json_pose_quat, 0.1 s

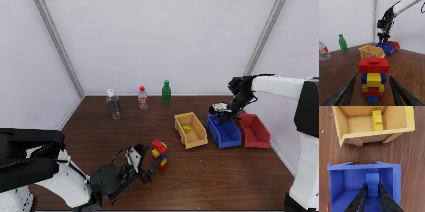R 402 -305 80, 3 36 -93, 99 14 9, 26. L 195 28 111, 70 -71 -4, -71 -71 1, 71. Camera -80 6 575, 77 0 -63, 0 -100 0
{"right": {"position": [0.402, -0.305, 0.080], "rotation": [0.106, -0.640, -0.746, -0.150], "gripper": 0.026}, "left": {"position": [0.195, 0.028, 0.111], "rotation": [0.269, 0.665, -0.274, 0.640], "gripper": 0.071}}

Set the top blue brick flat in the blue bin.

{"right": {"position": [0.404, -0.303, 0.055], "rotation": [0.110, -0.641, -0.746, -0.145], "gripper": 0.023}, "left": {"rotation": [0.269, 0.665, -0.274, 0.641], "gripper": 0.072}}
